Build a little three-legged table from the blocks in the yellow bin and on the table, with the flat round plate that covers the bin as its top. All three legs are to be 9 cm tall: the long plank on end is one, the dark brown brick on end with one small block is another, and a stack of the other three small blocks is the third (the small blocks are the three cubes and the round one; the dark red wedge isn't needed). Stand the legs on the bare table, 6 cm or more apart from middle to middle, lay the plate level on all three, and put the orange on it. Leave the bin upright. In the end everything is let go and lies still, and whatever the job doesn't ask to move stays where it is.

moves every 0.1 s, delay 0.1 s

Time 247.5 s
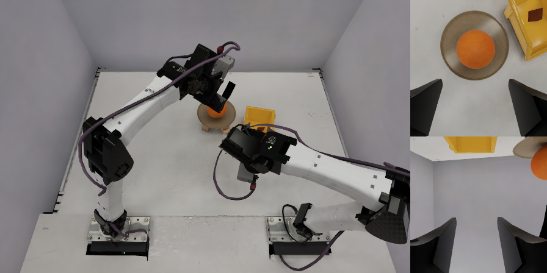C560 R547661351521570568403504526056 L510665382539577551578501438093

L500508500
L500508500
L500507501
L501505501
L501504502
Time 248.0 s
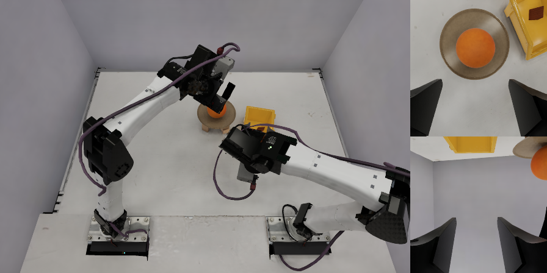C560 R547661351521570568403504526056 L509666382539577550578501438093

L501504502
L501504501
L501503502
L501504502
L501503501
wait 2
L500498501
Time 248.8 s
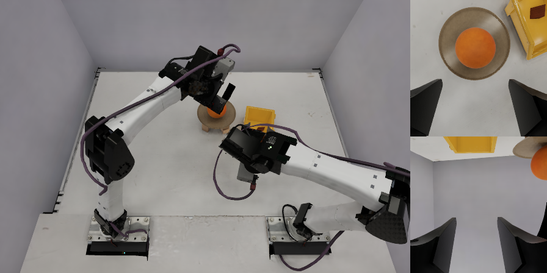C560 R547661351521570568403504526056 L510668382538578549578501438093

L500498501
L500498501
L500498501
L500498501
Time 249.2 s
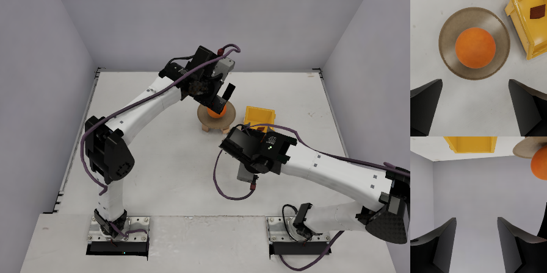C560 R547661351521570568403504526056 L510668382538578549578501438093

L500498501
L500498501
L500498501
L500498501
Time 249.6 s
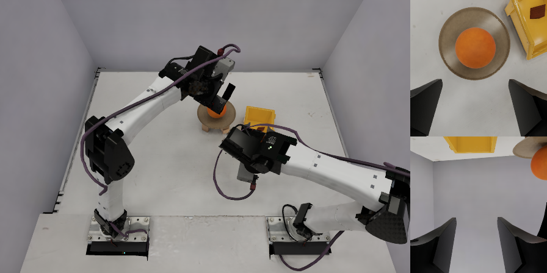C560 R547661351521570568403504526056 L510668382538578549578501438093

L500498501
L500498501
hold
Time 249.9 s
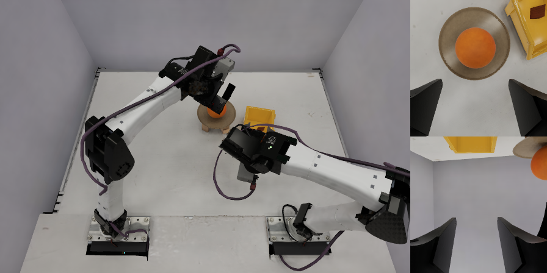C560 R547661351521570568403504526056 L510668382538578549578501438093

done
